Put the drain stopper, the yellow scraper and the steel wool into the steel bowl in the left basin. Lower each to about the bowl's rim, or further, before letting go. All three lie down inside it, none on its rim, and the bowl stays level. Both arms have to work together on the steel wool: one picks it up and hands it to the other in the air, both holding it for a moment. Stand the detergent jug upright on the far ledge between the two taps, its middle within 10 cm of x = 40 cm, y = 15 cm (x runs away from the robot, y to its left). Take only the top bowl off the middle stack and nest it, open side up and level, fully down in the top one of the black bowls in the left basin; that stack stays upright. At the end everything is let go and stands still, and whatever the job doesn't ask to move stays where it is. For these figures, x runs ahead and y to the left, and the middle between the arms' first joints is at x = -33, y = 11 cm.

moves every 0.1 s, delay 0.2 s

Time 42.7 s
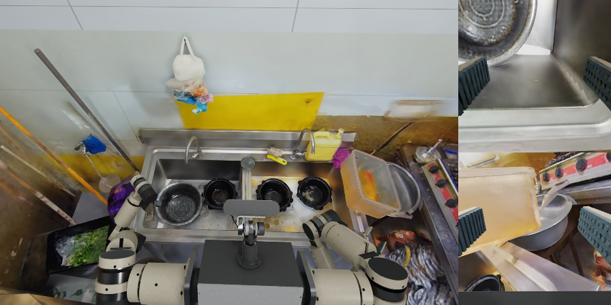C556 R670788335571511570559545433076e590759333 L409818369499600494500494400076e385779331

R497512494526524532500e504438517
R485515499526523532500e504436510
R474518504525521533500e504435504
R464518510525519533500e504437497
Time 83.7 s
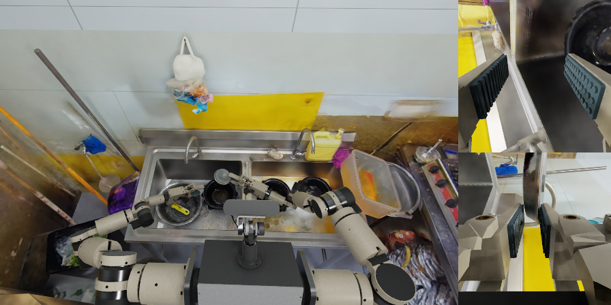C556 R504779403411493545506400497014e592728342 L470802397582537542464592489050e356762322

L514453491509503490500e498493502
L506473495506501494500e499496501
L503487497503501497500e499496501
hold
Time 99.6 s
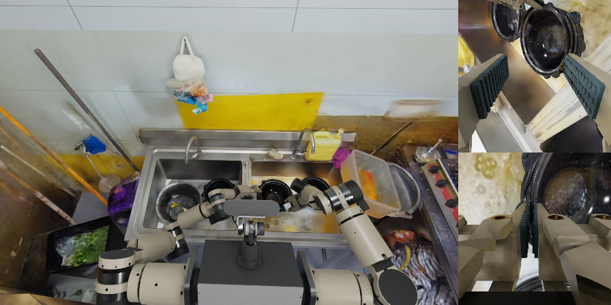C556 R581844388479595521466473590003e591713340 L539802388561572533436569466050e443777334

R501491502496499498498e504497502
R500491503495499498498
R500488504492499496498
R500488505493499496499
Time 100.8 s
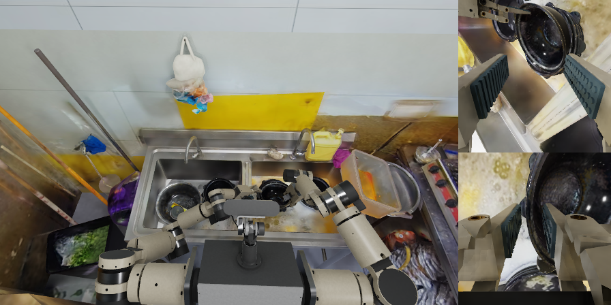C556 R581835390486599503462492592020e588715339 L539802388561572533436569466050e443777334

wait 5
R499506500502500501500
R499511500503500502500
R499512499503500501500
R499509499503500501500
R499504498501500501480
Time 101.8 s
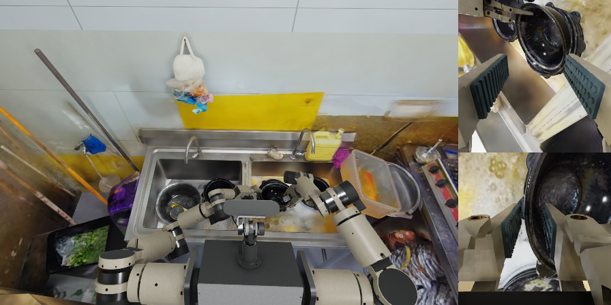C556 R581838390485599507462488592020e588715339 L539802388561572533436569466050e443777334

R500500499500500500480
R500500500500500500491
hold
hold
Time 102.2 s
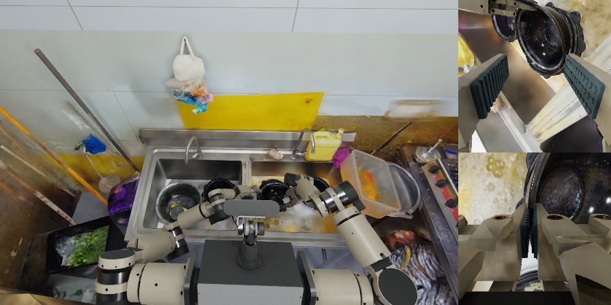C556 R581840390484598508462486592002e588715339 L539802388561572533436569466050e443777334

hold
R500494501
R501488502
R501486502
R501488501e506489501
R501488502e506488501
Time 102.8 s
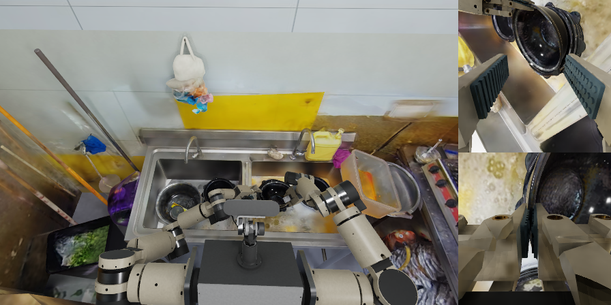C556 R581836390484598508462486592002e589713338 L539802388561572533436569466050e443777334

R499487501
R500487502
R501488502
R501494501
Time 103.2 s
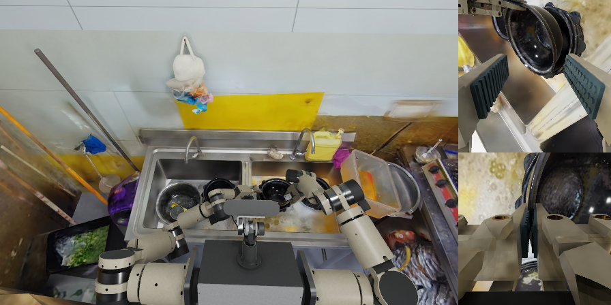C556 R581830391484598508462486592002e590709338 L539802388561572533436569466050e443777334

hold
hold
hold
R498499500e500499500
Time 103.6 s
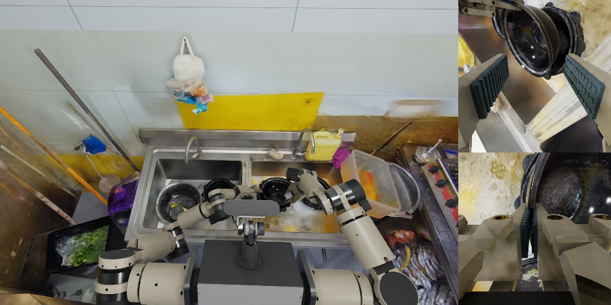C556 R582829391484598508462486592002e590706338 L539802388561572533436569466050e443777334

R494497499502501504499e502494499
R489493498504503509499e505487498
R487489498505504510499e507482497
R488486499507505510499e508478496
R490483498509507509499e510475494
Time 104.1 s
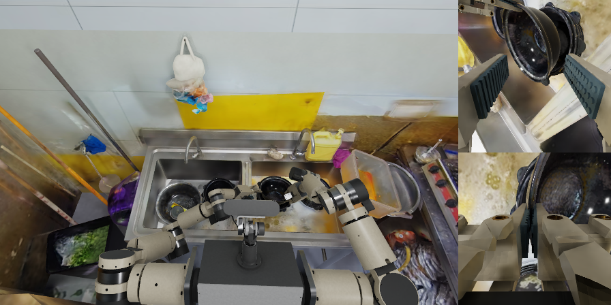C556 R578827390476596513466479592002e591703337 L539802388561572533436569466050e443777334

R494482496508509507499e510474493
R500482493507509504499e510475492
R504484491506508502499e509477491
R505487489504507500499e508481492
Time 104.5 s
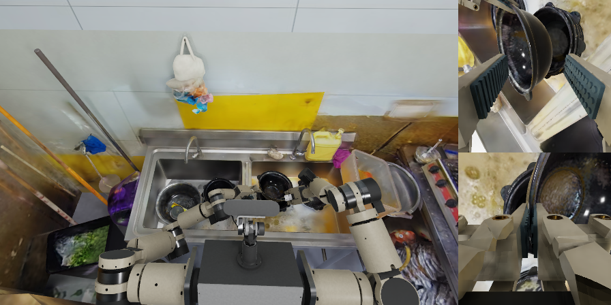C556 R575819389468590531482462591002e595692334 L539802388561572533436569466050e443777334

R505490490502506499499e506485493
R503495493501503500499e503492496
R501498497e501497499
hold
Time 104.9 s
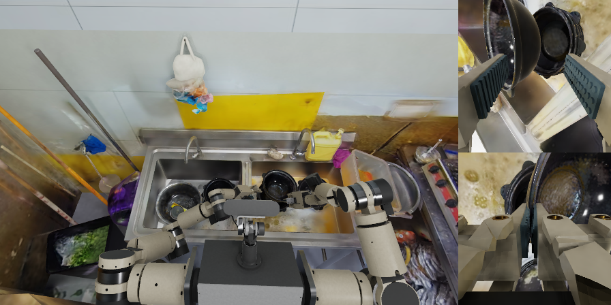C556 R576815385471588537490459591002e598685331 L539802388561572533436569466050e443777334

hold
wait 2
R499499501501499499499e499499499
R497497504505497495499e497497497
R495494506508494491499e495495495
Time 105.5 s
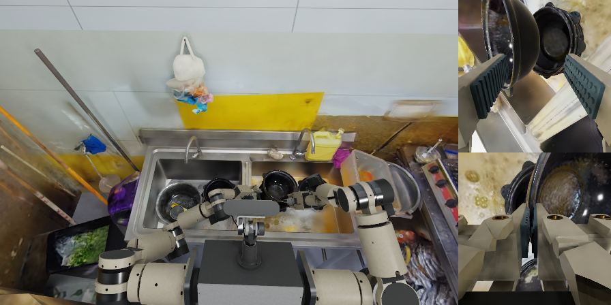C556 R577814385471588538490458590002e598684330 L539802388561572533436569466050e443777334

R493491505510492488499e494493493
R493489502510491486499e493492491
R497489497508490484499e493492490
R499489493507490483499e493492490
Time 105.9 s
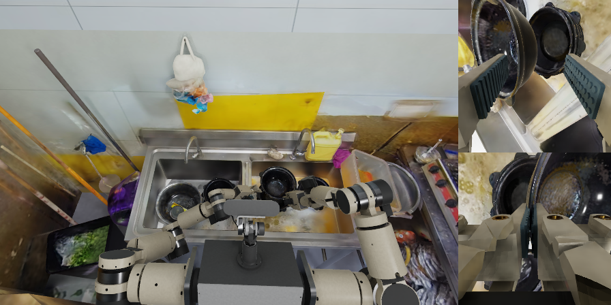C556 R575810387483586548471450581002e596682328 L539802388561572533436569466050e443777334

R500490491505492484499e492493490
R499492491503493488499e495495493
R501495494501496493499e497497496
R500498497500499497499e499499498
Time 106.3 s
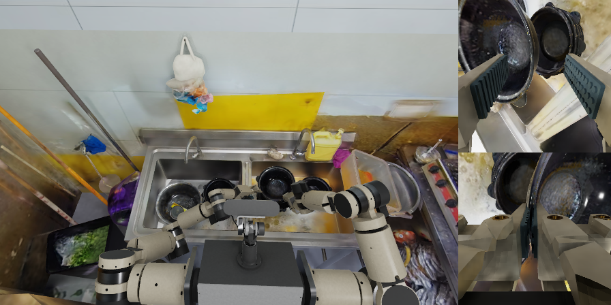C556 R575806384496585552451453573002e593679325 L539802388561572533436569466050e443777334

hold
hold
hold
hold
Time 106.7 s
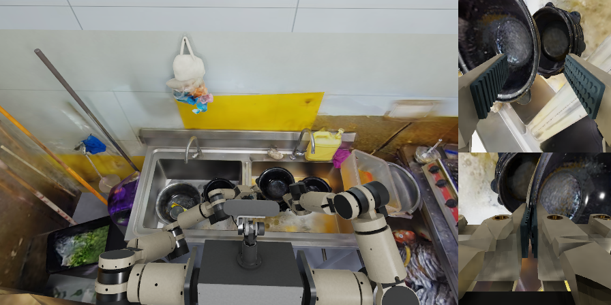C556 R575805383499585553447455572002e593678324 L539802388561572533436569466050e444777334

L505506504e502499500
L517519511e508496500
L523527515500501499500e511494499
L515523511e508496499
L505510504e503498500
L501502500
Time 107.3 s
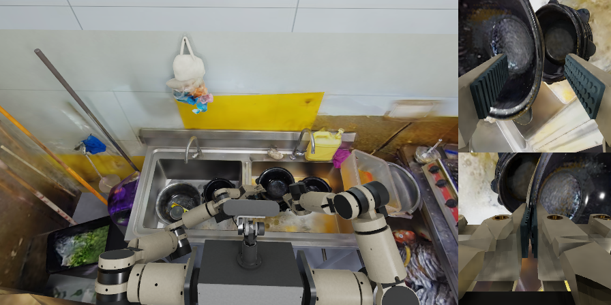C556 R575806383499585553447455572002e593678324 L546810393562572532437570466050e446776333

hold
hold
hold
L500500500501500500460
L500500500501500500460
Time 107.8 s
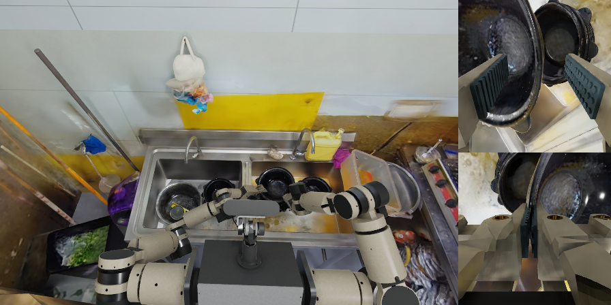C556 R575806383499585553447455572002e593678324 L547811393562572532437570466050e447775333

L500500500500500500461
L500500500500500500480
hold
hold
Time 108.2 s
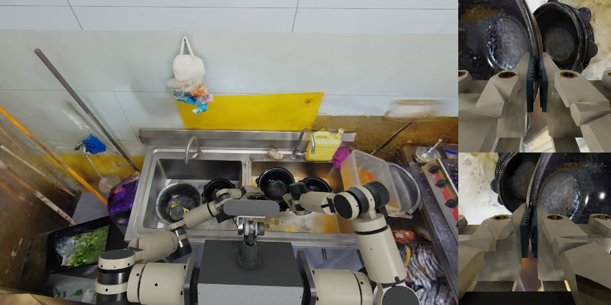C556 R575805383499585553447455572002e593678324 L547812393562572532437570467003e447775333

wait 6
R500500500500500500528
R500500500500500500528
R500500500500500500521
hold
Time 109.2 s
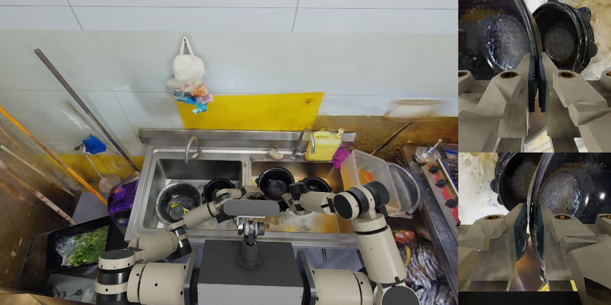C556 R575805383499585553447455572016e593678324 L547812393562572532437570466002e446775333

hold
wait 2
R500494498
R500489496
R500487495
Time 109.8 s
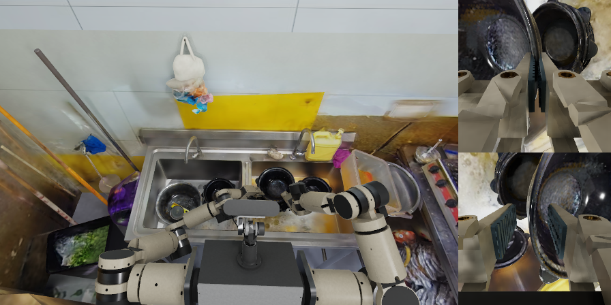C556 R575805383499585553447455572029e593678324 L547812393562572532437570467002e446775333

R500491496
R500491497
R501488496
R500487495
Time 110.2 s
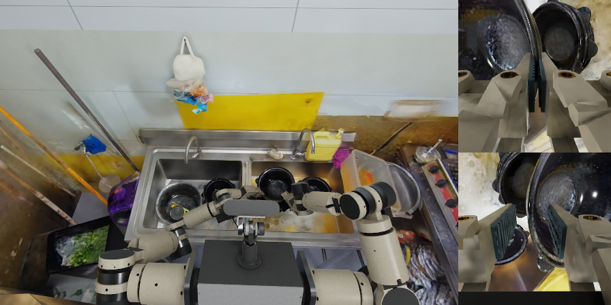C556 R575800381499585552447455572029e596674322 L547812393562572532437570467002e446775333

R500490496
R500496499
hold
hold
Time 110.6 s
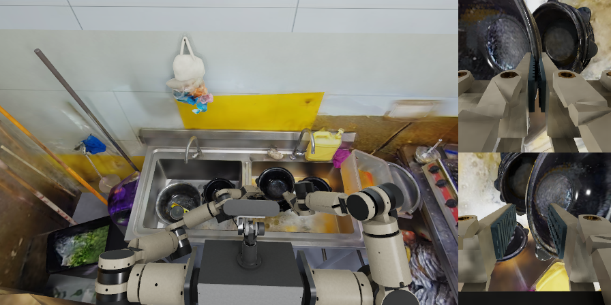C556 R575796379499585552447455572029e599671320 L547812393562572532437570467002e446775333

hold
L497498502e499500501
L487494506499497500499e495503500
L474489512499493499499e490507499
L462486517499490498499e485511498
L450484519499488498499e481512497
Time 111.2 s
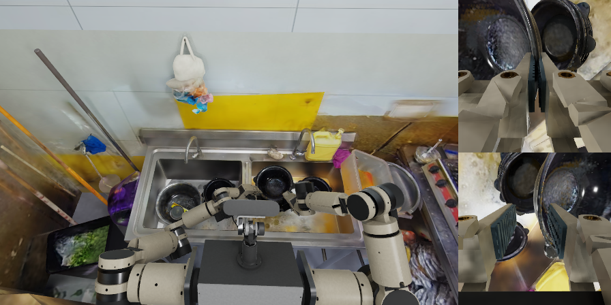C556 R575796379499585553447455572029e599671320 L541809396561571535439570463002e444777333

L441481520499486498499e479513497
L435481519499485498499e479512496
L433483517499485498499e479512495
L435485513499485498499e480510495
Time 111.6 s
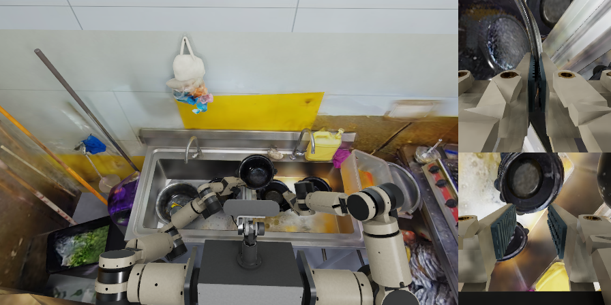C556 R575796379499585553447455572029e599671320 L516800405554570546450571451002e436782332

L443486508500487498499e483509495
L456490504500490498499e487507496
L474494502500493499499e492504497
L491498501e497501499
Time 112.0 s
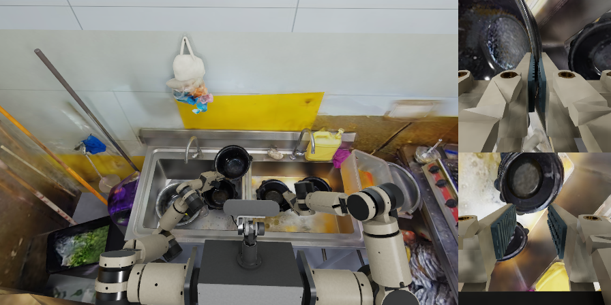C556 R575796379499585553447455572029e599671320 L493795410547569555461572442002e429785331

hold
hold
hold
hold
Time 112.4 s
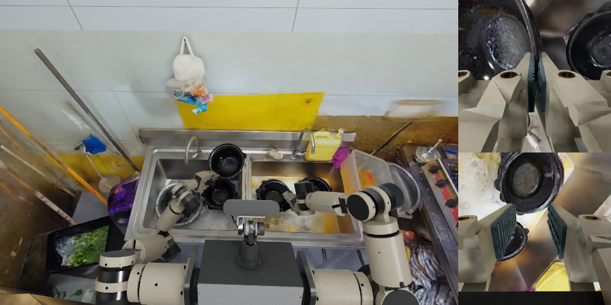C556 R575796379499585553447455572029e599671320 L488794410545569557464572440003e425788328

L495532497497498503499e490509492
L483604483490493510499e471526473
L472655459486493516499e459534458
L481595467492497511499e475520473
L487554474495500507499e486510484
L493532485497500503495e491506490
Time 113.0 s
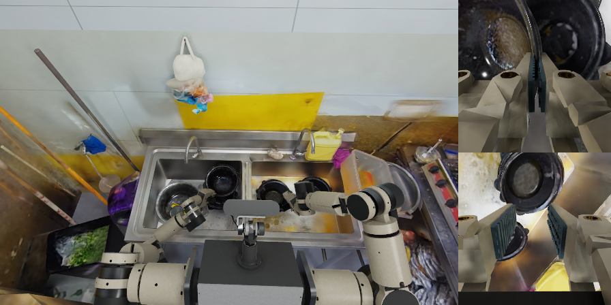C556 R575796379499585553447455572029e599671320 L480838400528582550459557429006e415796320

L497509494499500501495
L500500500500500500494
hold
hold
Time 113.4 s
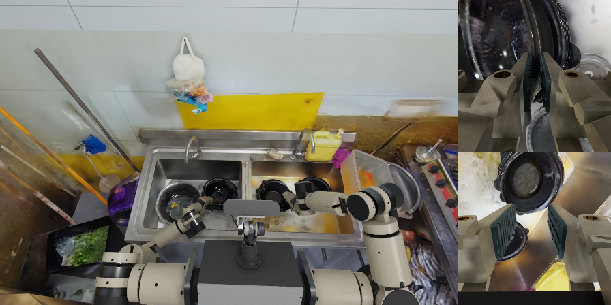C556 R575796379499585553447455572029e599671320 L479846396526584548457554428007e412798316

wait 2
L500504500506500497494
L499508500512500493494
L498513497512500492494
L498512498513500493495e491514457
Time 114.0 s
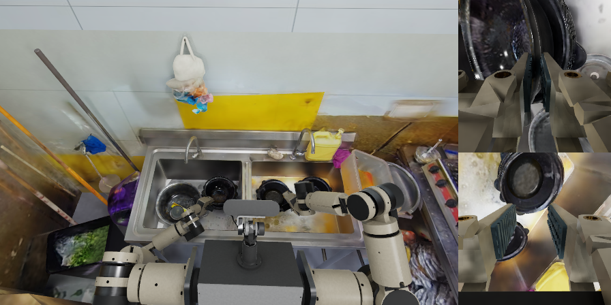C556 R575796379499585553447455572029e599671320 L479846397529579554459561432007e411800312

L498514496509500495495e498510464
L498516497505500496495
L498514499505500497495
L498509498503500499495
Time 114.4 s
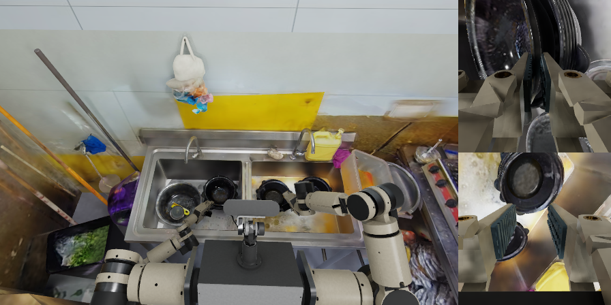C556 R575796379499585553447455572029e599671320 L478851397537566566466575444007e406805297

L500500500
L500500500500500500494
L498499500
L500495499
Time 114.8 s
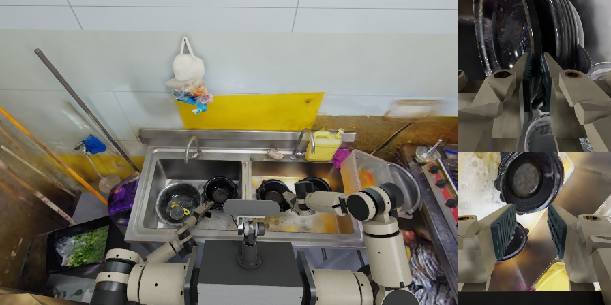C556 R575796379499585553447455572029e599671320 L478852397538563568469578445007e406805294

L500495500
hold
hold
hold
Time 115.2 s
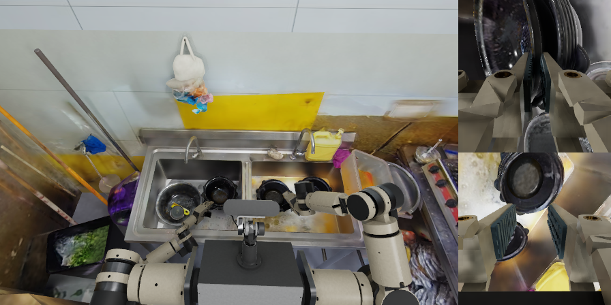C556 R575796379499585553447455572029e599671320 L478851397538564567469577444007e406805295

L500502500496500503495
L500503499491500506495
L501501499491500506495
L501502500491501507495
L501503500490501507496
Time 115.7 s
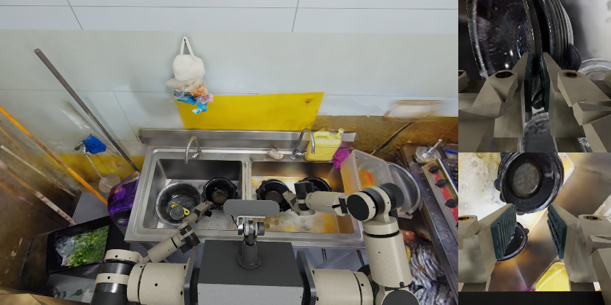C556 R575796379499585553447455572029e599671320 L478852396533572561464569438006e407804301

L500502500491500506497
L500500500496500503514e513497508
L501499501499500501511e508501499
L500501500499500500508
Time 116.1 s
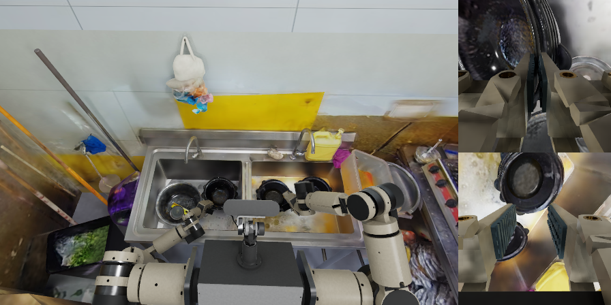C556 R575796379499585553447455572029e599671320 L478853396526582551458557430004e412801310

hold
hold
hold
L499495497
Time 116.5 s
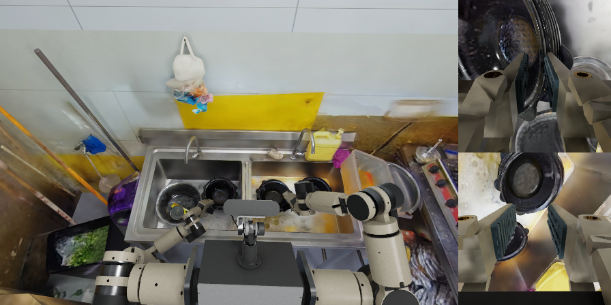C556 R575796379499585553447455572029e599671320 L478853396526582550458557429014e413801310

L498489494
L497488494
L497490495
L498490494500500500522e504503494
L498489494500500500522e506503493
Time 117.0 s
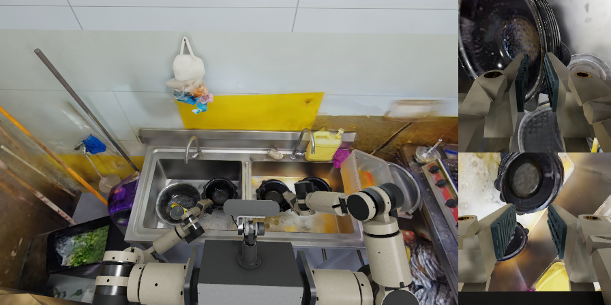C556 R575796379499585553447455572029e599671320 L477849394526582550458557429014e413801309

L498488494500500500515
L498489494
L499495497
hold
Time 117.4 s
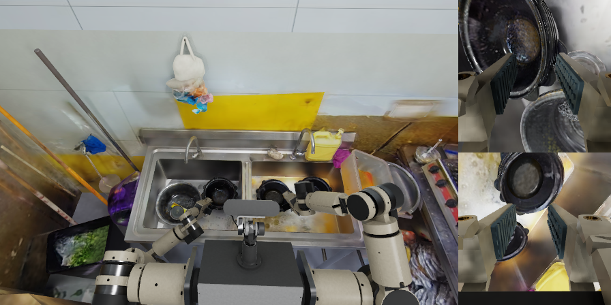C556 R575796379499585553447455572029e599671320 L475843391526582550457557429035e414802308

hold
hold
R502502501500501501500e499500499
R506505502498503503500e500501500
R512508505497507506500e502501501
